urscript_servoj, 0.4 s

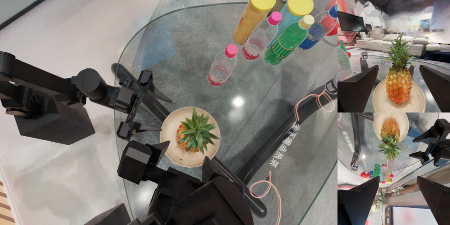R joints 11 100 128 -83 -21 157, 368 -115 349, 45 46 -77, -67 74 4, 69. L joints -27 98 32 66 18 -1, 372 3 179, 71 -70 2, -70 -71 1, 75. Camera 331 -120 776, 9 20 -98, 90 -43 0
servoj([0.1952, 1.7477, 2.2265, -1.4447, -0.3651, 2.7324]) # right
rq_move(50) # right
servoj([-0.4641, 1.7020, 0.5612, 1.1552, 0.3131, -0.0092]) # left
rq_move(32) # left

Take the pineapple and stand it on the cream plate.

halt
